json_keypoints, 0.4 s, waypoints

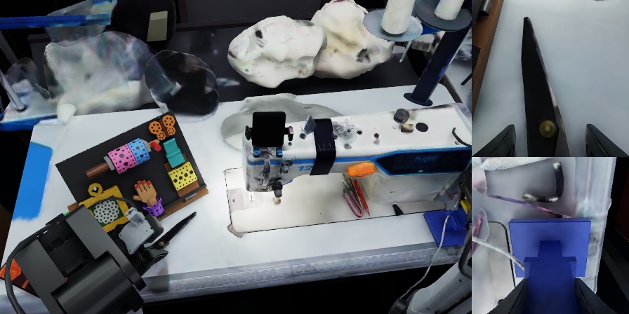R 218 -428 89, 0 0 -100, -100 1 0, 32. L 256 240 21, 37 -66 -65, -87 -50 1, 48. Camera -95 109 820, 58 -7 -81, -13 -99 0
{"right": {"points": [218.2, -428.1, 209.1, 244.1, -428.4, 89.1, 192.2, -427.9, 89.1]}, "left": {"points": [211.8, 319.0, 99.9, 226.7, 222.9, 21.8, 285.4, 256.6, 21.0]}}

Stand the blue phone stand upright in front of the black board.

{"right": {"points": [206.1, -396.7, 253.4, 225.5, -397.2, 133.5, 187.2, -397.0, 133.4]}, "left": {"points": [186.9, 341.3, 137.1, 202.0, 245.8, 58.3, 261.0, 279.6, 57.9]}}
